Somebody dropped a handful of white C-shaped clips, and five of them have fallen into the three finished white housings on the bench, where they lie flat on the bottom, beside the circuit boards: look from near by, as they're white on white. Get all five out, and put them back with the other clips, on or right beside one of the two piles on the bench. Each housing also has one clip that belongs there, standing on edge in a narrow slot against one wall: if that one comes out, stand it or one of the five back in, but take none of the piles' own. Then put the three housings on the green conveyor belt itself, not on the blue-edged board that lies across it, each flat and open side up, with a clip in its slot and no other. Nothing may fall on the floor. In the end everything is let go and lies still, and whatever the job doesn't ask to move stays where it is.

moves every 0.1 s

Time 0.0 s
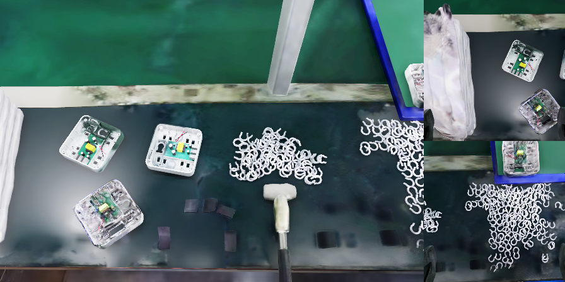C564 R592604314501588547600499498098 L415605314499589546600500502099

L508506501499500500460
L516512502498501500460
L534526504494502501460
L546534506492503502474
L556541508489503503483
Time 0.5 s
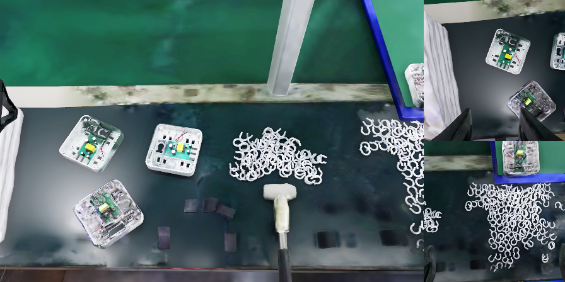C564 R592604314501588547600499498098 L425612314502592539600500495039

L558546510486501504500
L559551513483501504500
L560554512482501504500
L561554510482501504500
L563552509483502503500
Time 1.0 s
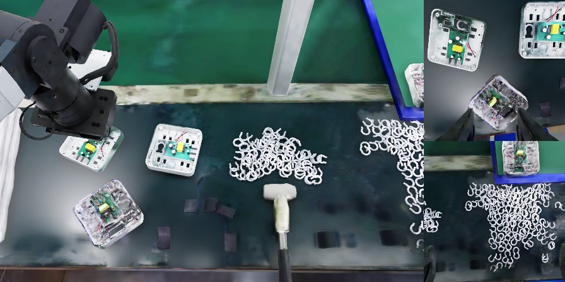C564 R592604314501588547600499498098 L454636317500599512598503482035

L564550510486501502500
L565547511489501500500
L551550508494499498500
L538554505497498498500
L520550502499497498500
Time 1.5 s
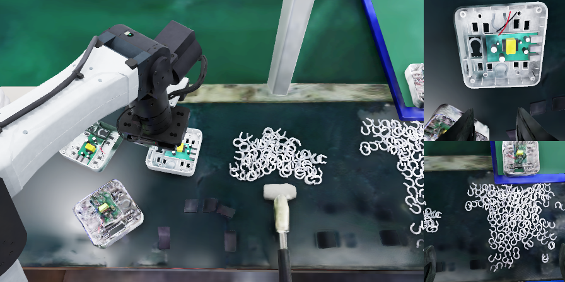C564 R592604314501588547600499498098 L475657320498600500597502477035

L510548501499497499500
L505532502
L505517502
L504507501
L502504498
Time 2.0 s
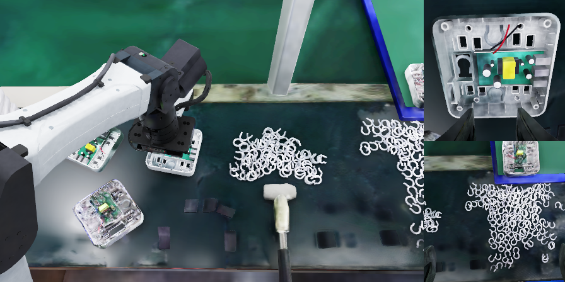C564 R592604314501588547600499498098 L477666322500600502598501479035

L500504496
L500504494497499501500
L499504494497499501500
L499504495
L499503495
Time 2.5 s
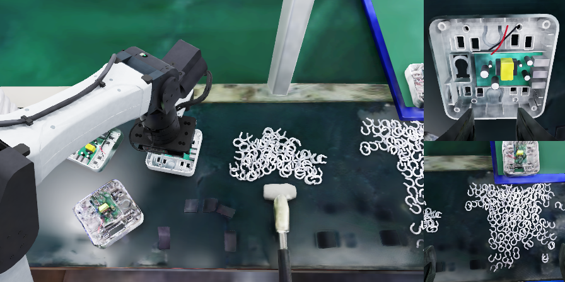C564 R592604314501588547600499498098 L477667322500600501598500480035

L499502496
L499501497
L499500498
hold
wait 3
L500506499
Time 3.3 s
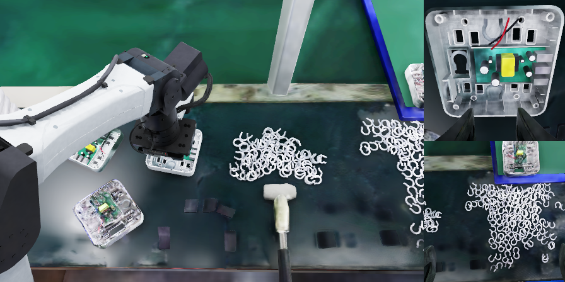C564 R592604314501588547600499498098 L477667321499600499598501480035

L502512497
L502516498
L504516502
L503515506
L502515507503499498500
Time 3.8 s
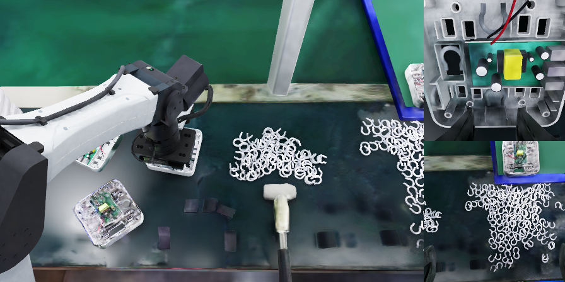C564 R592604314501588547600499498098 L476673318498600497598502480035

L501512505503499498500
L501509504
L501504505
L502501506
L502499506
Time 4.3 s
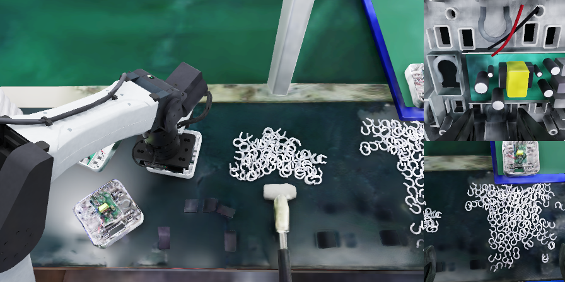C564 R592604314501588547600499498098 L476676318498600498598501480035

L502499505
L501499505
L501499504
L501499503
L501499502
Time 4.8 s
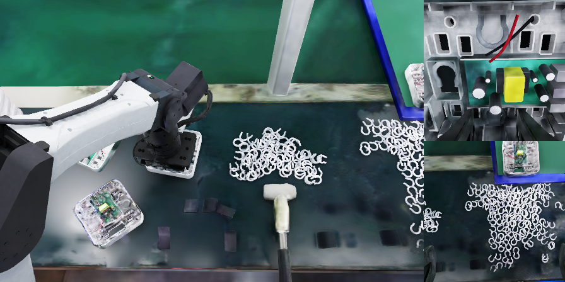C564 R592604314501588547600499498098 L476676319499600500598501481035

L500504501
L500508501
L500508500
L500506500
L500504500
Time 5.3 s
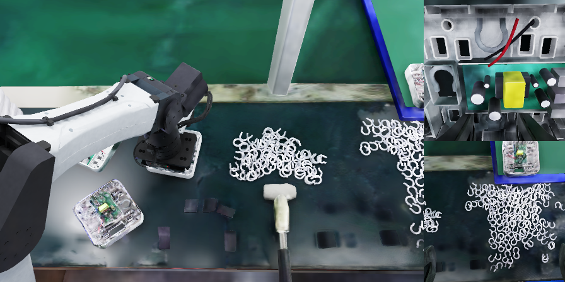C564 R592604314501588547600499498098 L477677319500600500598500481034

L499504499
L499504499
L499504499
L499504499
L499504499
L499504499
L499503499499500501476
L499502499499501501476
L498502498499501502487
L498502499499500501494
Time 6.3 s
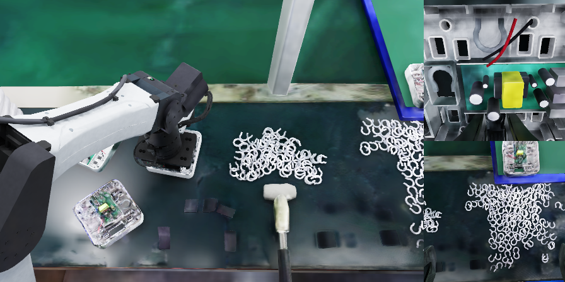C564 R592604314501588547600499498098 L477677319500600500598500481017

L498502500499500501494
L499501500499500501493
hold
L499501500500501501504
hold
L499502500
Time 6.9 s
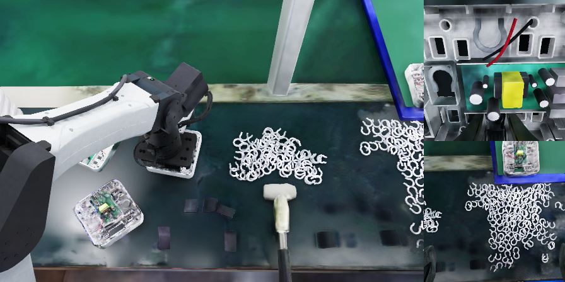C564 R592604314501588547600499498098 L477677319500600500598500481017

L499493500499500501490
L499483501
L500468501500500501504
L502453501
L513453501503500498500
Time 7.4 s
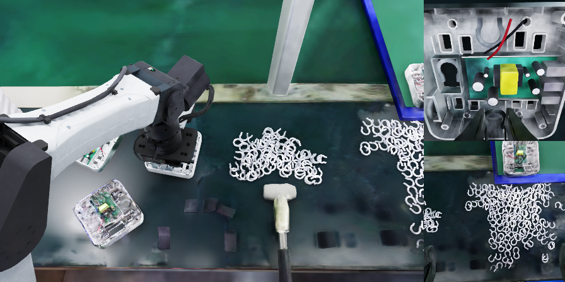C564 R592604314501588547600499498098 L477672320499600498598501481017

L521457499504500497500
L541469495505500495500
L557479494506501494500
L567488496507500493500
L568498497506498493500
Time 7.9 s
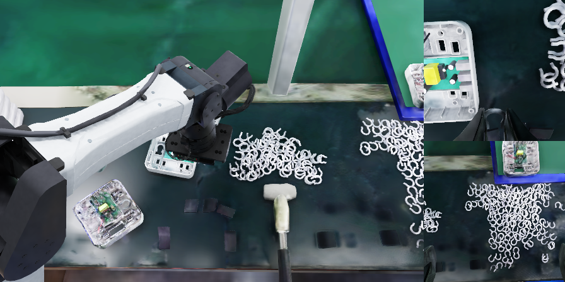C564 R592604314501588547600499498098 L495666317503600503597498478017

L556506499505497494500
L547507503505496494500
L531508506505497494500
L521508508505497494500
L513502507505498495500
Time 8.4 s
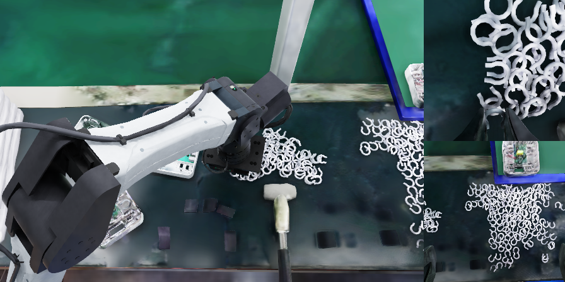C564 R592604314501588547600499498098 L509674317507600506598494480017

L508498505504499496490
L506496503503500498504
L505494502
L504494501
L504494501502500499490
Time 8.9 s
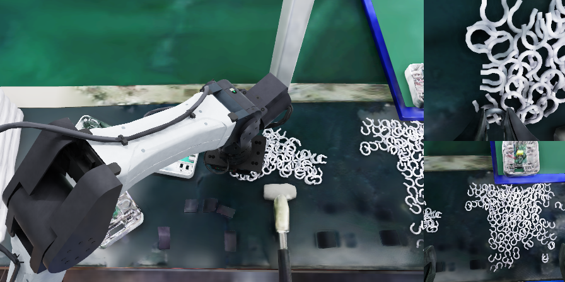C564 R592604314501588547600499498098 L509674317508599507598493481017

L504494502
L503494502502500499504
L502494503
L501495503
L502495503
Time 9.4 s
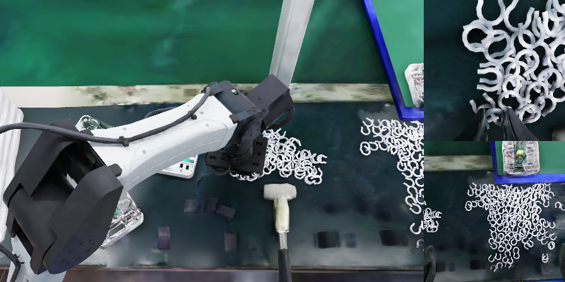C564 R592604314501588547600499498098 L510674317508599508598493480017

L502495502
L502495502
L501495502
L501496501
L501496501
L501496501
L500497501
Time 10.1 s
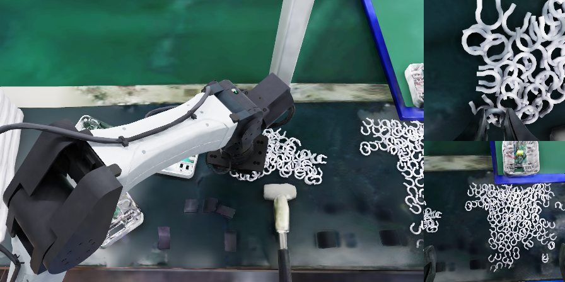C564 R592604314501588547600499498098 L510674318509599508598493481017

L500497500
L500498500500500500490
L500498500500500500504
L500498500
hold
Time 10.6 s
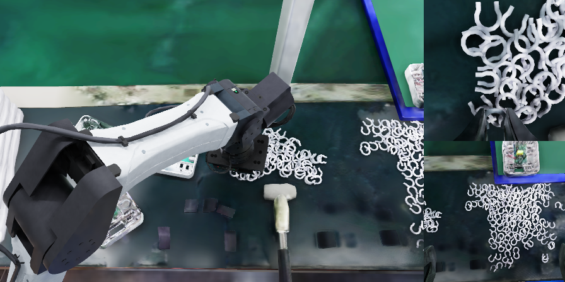C564 R592604314501588547600499498098 L511673318509599509598493480017

L499499499500500500490
hold
L499499499499500500504
L499500499499500500514
L499502499499500501512
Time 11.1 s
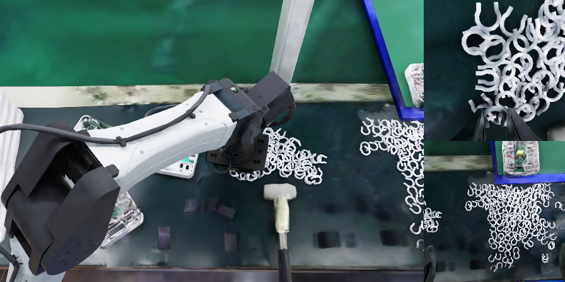C564 R592604314501588547600499498098 L510673318509599509598493480024

L499501499499500500508
hold
hold
hold
L499491500500500500506
L499481500500500500506
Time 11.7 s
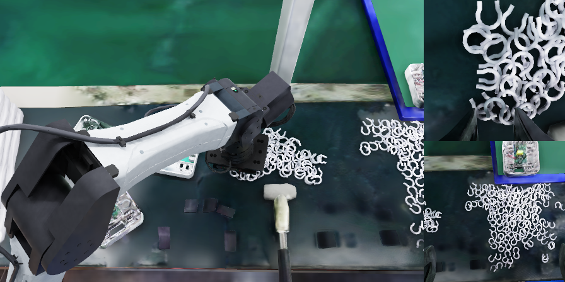C564 R592604314501588547600499498098 L510672318509599508598493481032

L493470505499500501500
L485463509
L467471516497501503500
L449482522495501505500
L436494528493501508500
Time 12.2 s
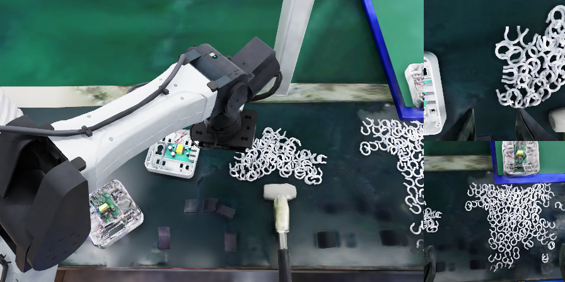C564 R592604314501588547600499498098 L502661324508599508598494483034

L432499530492502509500
L442505524493504507500
L453512519493505506500
L469528509493505505500
L480539504494505505500
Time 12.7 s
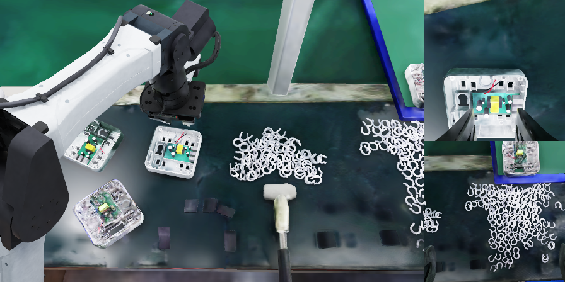C564 R592604314501588547600499498098 L481660335502600504599498484034

L490539499494505504500
L494534497495504504500
L497525498496503503500
L497519499497502502500
L497518498497501502500
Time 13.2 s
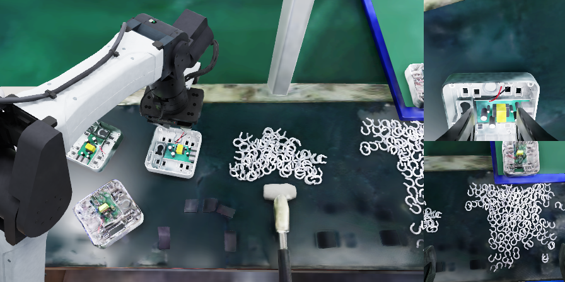C564 R592604314501588547600499498098 L480665335501600502598499481034

L497518498496501502500
L496517497496500503500
L497513498497500502500
L497506499
hold
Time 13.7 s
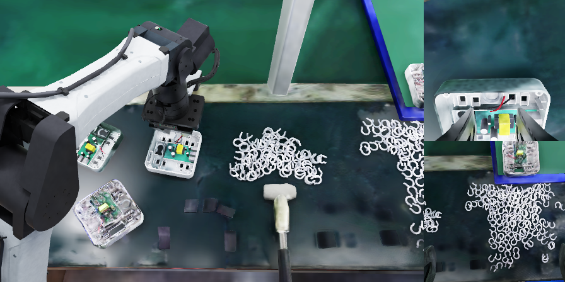C564 R592604314501588547600499498098 L480670334499600499598501480034

L499498501
L500498501
L500498500
L500498500
L500498500
L500498500
L500498500
hold
L500498500
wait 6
L499503500
L498508500
L499511500
L500512502
L501511503
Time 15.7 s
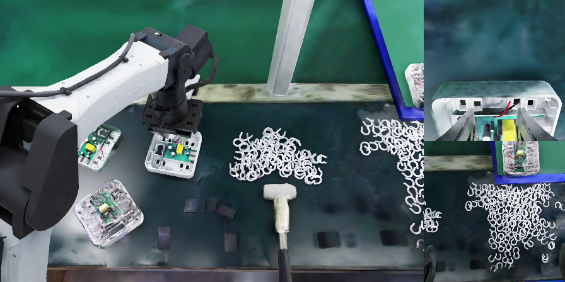C564 R592604314501588547600499498098 L479672333499600498598501480034

L501512502
L500510500
L500508500
L500504501
L501502502
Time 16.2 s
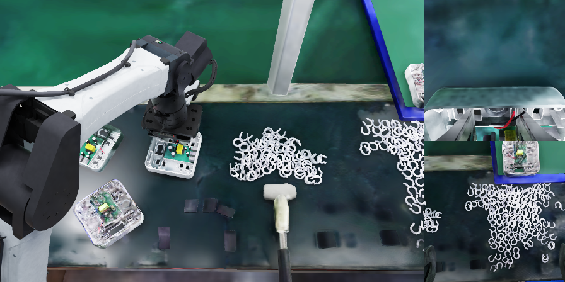C564 R592604314501588547600499498098 L479676333499600498598501480034

L501500502
L501500502
hold
hold
hold
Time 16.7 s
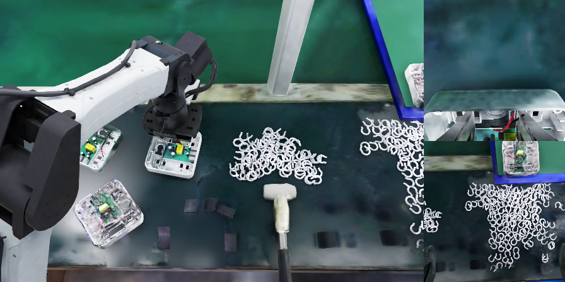C564 R592604314501588547600499498098 L479676333499600499598501480034

hold
L500503500
L500506500
L500506500
L500503501
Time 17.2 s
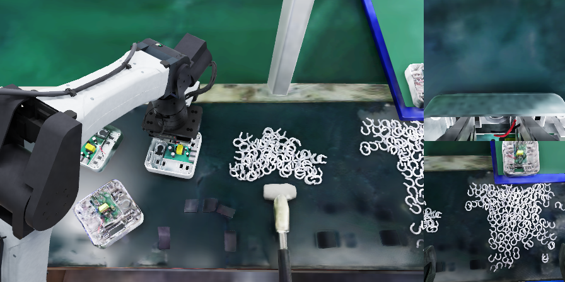C564 R592604314501588547600499498098 L479677333499600499598501480034

L501502501
L500502500
L500502500
L500502500
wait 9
L500501500500499500476
L500500500500499500476
L499500500500499501486
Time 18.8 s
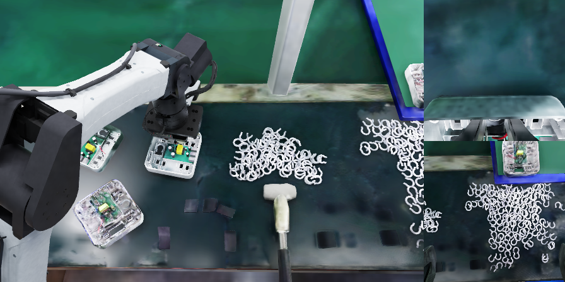C564 R592604314501588547600499498098 L479677333500600500598500480017

L499500499500499501494
L499500499500499501494
L499500499500499501494
L499491500500500501504
L499482500
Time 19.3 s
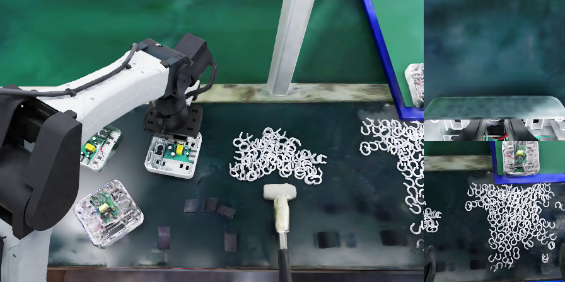C564 R592604314501588547600499498098 L479677333499600499598501481017

L501466500500503500500
L505451501501506498500
L516452498503512496500
L526458492504517495500
L543472484507528493500
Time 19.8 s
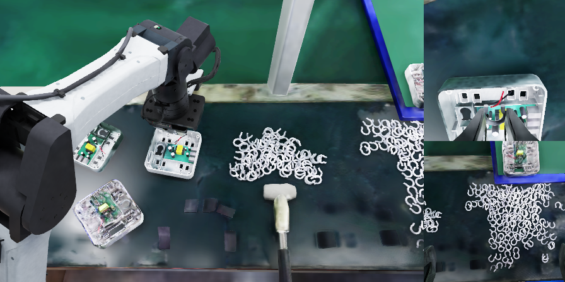C564 R592604314501588547600499498098 L481667333499600500596501473017

L561483479509538492500
L572490478512545490500
L575494480514547490500
L564500486513540490500
L555504492512534491500
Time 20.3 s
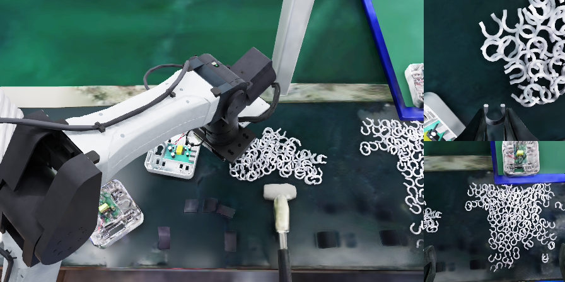C564 R592604314501588547600499498098 L504668323507599509571501430017

L537511498510524493500
L525516502508518494500
L515514504505511496500
L513507504504508497500
L512501505503505496500
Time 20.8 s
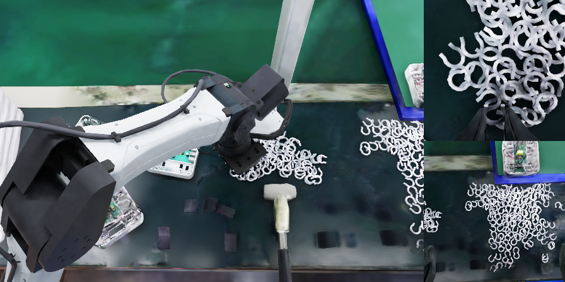C564 R592604314501588547600499498098 L510672322512598513560504420017

L510500504502504497500
L509501502501504497500
L508501501501503498500
L507501501500503498500
L506501500
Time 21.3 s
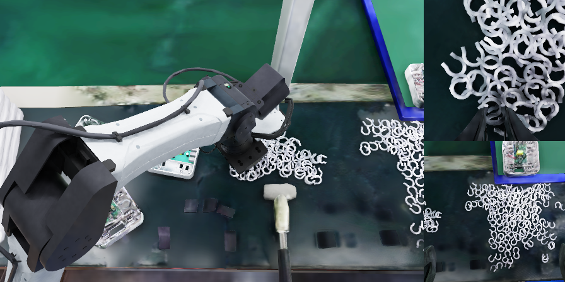C564 R592604314501588547600499498098 L511673323513598515558504418017

L505500499
L505497500
L505496500
L504496500
L503497500
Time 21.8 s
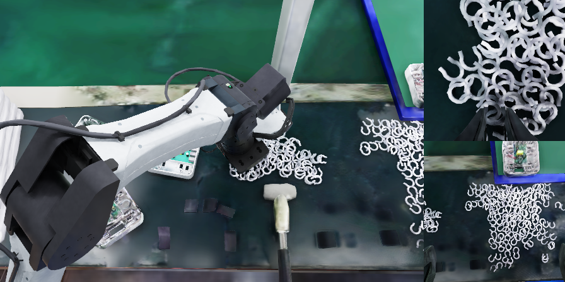C564 R592604314501588547600499498098 L511673323514598514557504418017

L501499499
hold
hold
hold
L499500500500499500514
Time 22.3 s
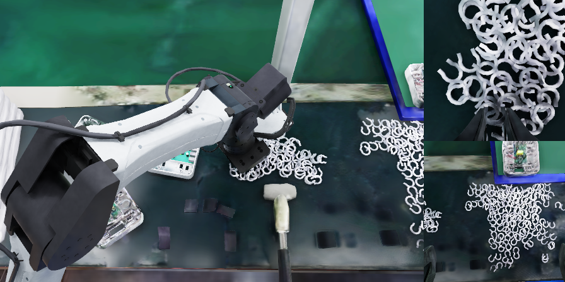C564 R592604314501588547600499498098 L512673323515598514557503418019

L499500500500499500512
L499500500500499500508
hold
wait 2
L499492500
L499483500
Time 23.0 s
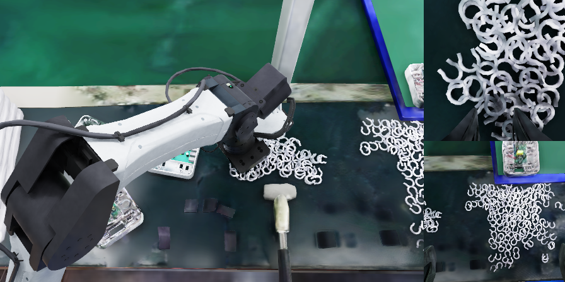C564 R592604314501588547600499498098 L512673323515598514557503418029

L492471500500503502505
L487461502500507502505
L470464504500514505500
L456468505500521506500
L435474508499531509500
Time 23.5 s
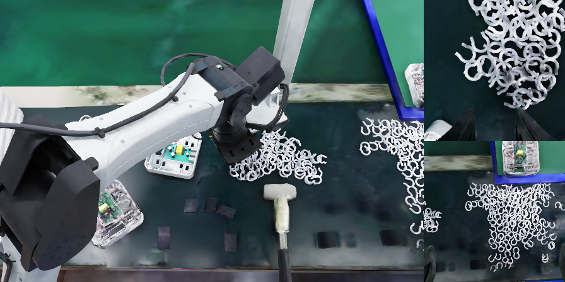C564 R592604314501588547600499498098 L505665325512599512546505411033

L422481508498540512500
L420488504495545513500
L424492502494547512500
L437499499494541510500
L447504496495536507500
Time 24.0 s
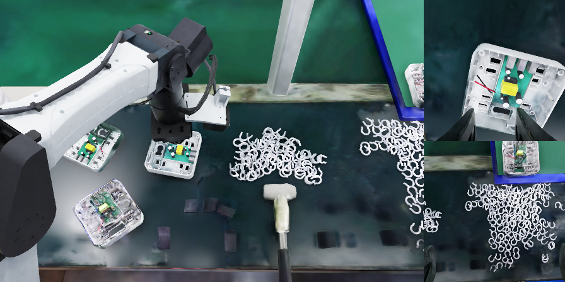C564 R592604314501588547600499498098 L478664330502600503503503400033

L464512494496527505500
L476518495498520503500
L487511498500513501500
L493503500501508501500
L495497502502504500500
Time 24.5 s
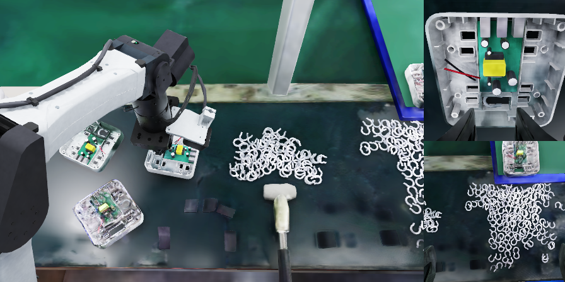C564 R592604314501588547600499498098 L471669328500600499483499401033

L494496501
L494496500
L493496499
L493496498
L495495498
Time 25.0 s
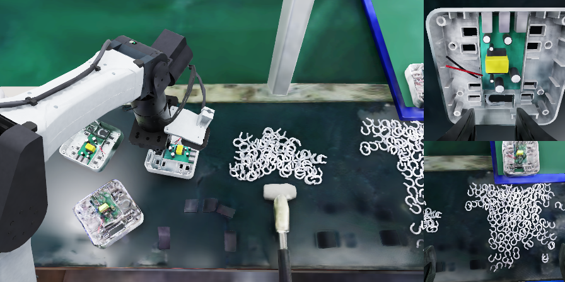C564 R592604314501588547600499498098 L470670329499600500482500402033

L497495498
L499496499
L499499499
hold
hold
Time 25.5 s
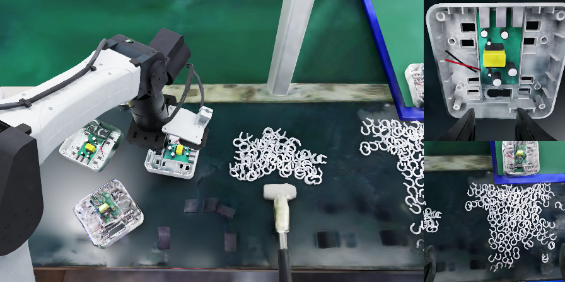C564 R592604314501588547600499498098 L470668329499600500482500402033

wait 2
L502507499500501500500
L504514499
L504520499
L504523500
L504521502
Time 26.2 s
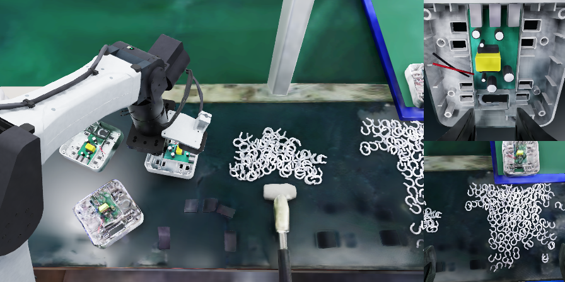C564 R592604314501588547600499498098 L469671328499600500482500402033

L503519503
L503515503
L503514502
L503513500
L502513500
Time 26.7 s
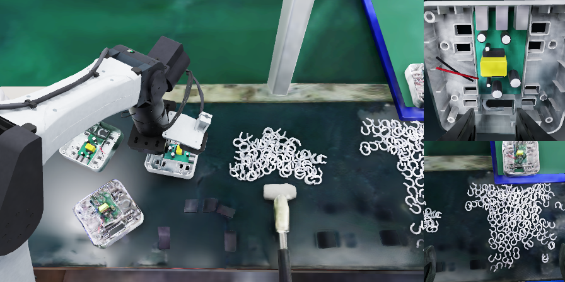C564 R592604314501588547600499498098 L470672329500600502481502402033

L502513499
L502513499
L502512499
L501508499
L501506500
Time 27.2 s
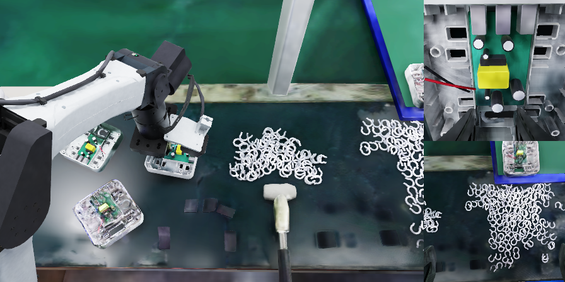C564 R592604314501588547600499498098 L470676329499600500481500402033

L500507500
L500506500
L500505500
L501502500
L501502500
L500502500
L500502500
hold
L500502500
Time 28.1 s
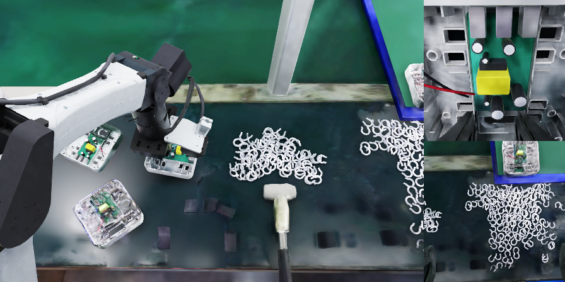C564 R592604314501588547600499498098 L470677329499600500481500402033

L500502500499500500477
L500502499499500500477
L500502499499500501487
L500502500499500500493
L500502500499500500493
L500502500499500500493
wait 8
L501491500
L501481501
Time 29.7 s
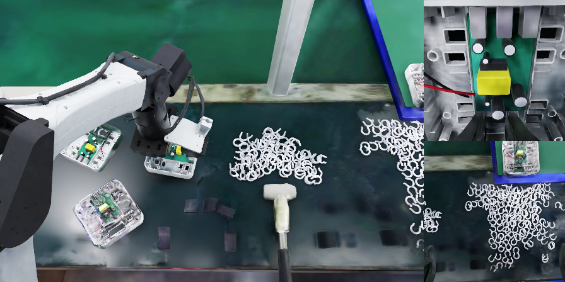C564 R592604314501588547600499498098 L470677329499600500481500402018

L503465501500499500490
L505450501501498499490
L518452501503494496490
L530459498505491495490
L553471497507485491490
